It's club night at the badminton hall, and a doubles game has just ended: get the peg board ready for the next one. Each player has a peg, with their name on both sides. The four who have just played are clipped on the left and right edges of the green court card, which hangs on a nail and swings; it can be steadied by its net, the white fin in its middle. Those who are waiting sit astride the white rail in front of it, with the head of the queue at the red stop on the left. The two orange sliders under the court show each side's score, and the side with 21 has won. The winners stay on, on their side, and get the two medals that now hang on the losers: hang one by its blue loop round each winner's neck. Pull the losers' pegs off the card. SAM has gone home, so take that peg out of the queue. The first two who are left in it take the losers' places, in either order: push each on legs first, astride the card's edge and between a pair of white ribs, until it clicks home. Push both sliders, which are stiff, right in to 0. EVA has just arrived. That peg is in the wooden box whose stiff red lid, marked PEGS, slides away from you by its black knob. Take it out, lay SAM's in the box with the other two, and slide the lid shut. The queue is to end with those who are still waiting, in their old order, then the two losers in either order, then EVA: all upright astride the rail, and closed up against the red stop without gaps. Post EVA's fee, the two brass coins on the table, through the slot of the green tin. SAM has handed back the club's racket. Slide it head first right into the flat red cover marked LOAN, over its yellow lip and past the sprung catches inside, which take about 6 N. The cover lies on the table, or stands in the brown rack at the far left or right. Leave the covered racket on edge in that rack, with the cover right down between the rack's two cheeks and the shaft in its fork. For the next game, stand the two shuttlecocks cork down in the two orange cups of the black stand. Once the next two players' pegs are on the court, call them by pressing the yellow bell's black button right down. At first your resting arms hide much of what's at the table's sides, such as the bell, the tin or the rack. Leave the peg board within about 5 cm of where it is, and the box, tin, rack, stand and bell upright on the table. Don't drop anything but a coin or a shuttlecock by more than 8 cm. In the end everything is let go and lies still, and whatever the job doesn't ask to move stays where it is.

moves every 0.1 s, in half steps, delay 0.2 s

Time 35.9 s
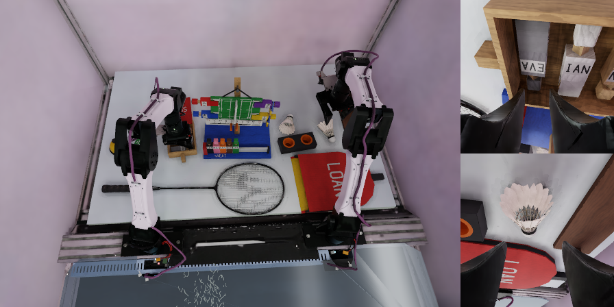C562 R595726403498600505595500530062 L454739383502599486485514598025

R498520474484500496500
R498516476486500497500
R498510482490500499500
R499502486494500499500
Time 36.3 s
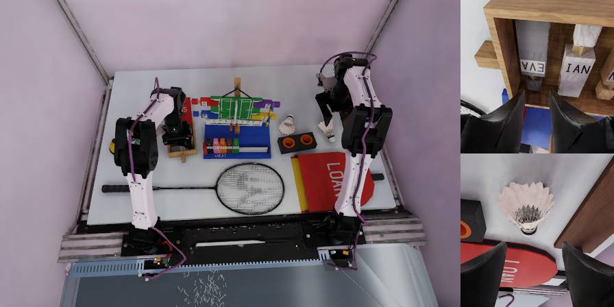C562 R595728401500600501595500530062 L454739383502599486485514598025

R501500492
hold
hold
hold
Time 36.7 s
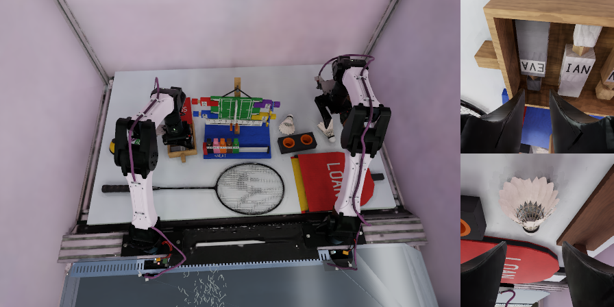C562 R595729400501600498595500530062 L454739383502599486485514598025

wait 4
R499516510504500502500 L499500494
R497536516508500501500 L501502488
R496552516506500501500 L501506488498502500500
R496552518508500501500 L501510488496502500500
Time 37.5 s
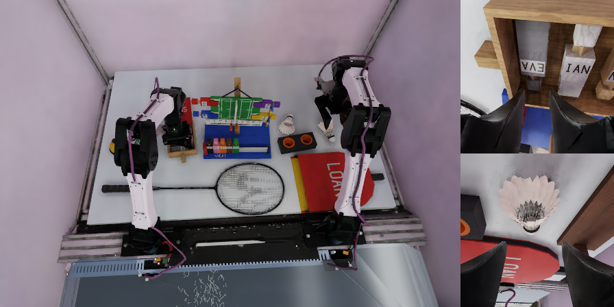C562 R595732398501600496595500530062 L454739382502599486485514598025

R496536524510500501500 L501510490
R496532520508500499500 L501512490
R496530516506500499500 L501514490496500500500
R495530513 L501516490
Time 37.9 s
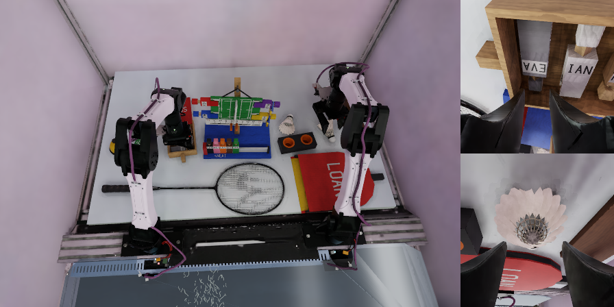C562 R594737399501600497595500530062 L454739382502599486485514598025

R495530511 L499518490
R497528510 L499518490494500501500
R497524512504500502500 L499518490494500503500
R499518512 L499524490492500503500
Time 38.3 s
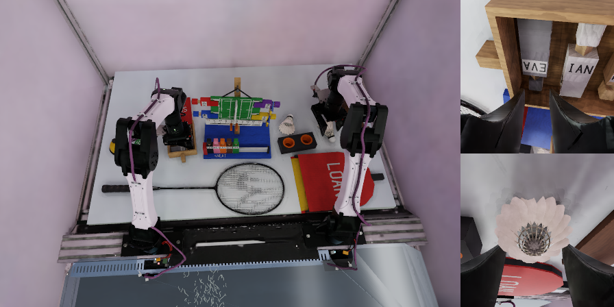C562 R594741398501600497595500530062 L454739382502599486485514598025

R499512514 L499530490490500503500
R499510512 L499530490492500501500
R499508510 L499524492492500501500
R499508510 L499516494
